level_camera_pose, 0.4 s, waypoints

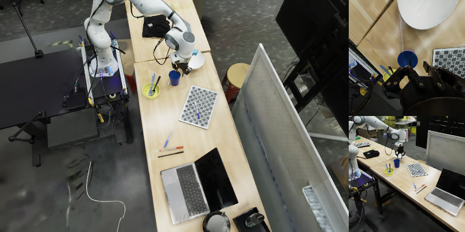R 36 1247 969, -12 99 7, 89 14 -43, 45. Camera 1371, 0 89 46, 100 0 0
R509812492488599507589514457045

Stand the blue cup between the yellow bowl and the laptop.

R510812492491600504588510453045
